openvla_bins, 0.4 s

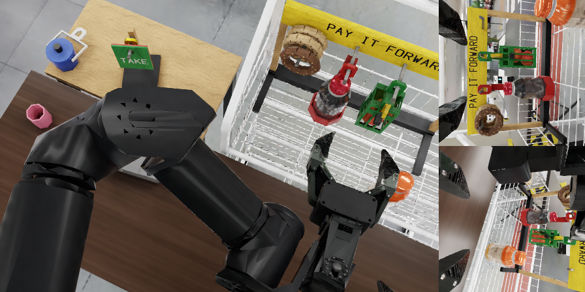R 232 226 814, 5 -68 73, 100 5 -2, 79. L 226 -11 768, 35 -73 58, -93 -36 11, 79. Camera 985, 0 -29 -96

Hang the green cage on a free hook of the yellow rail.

done
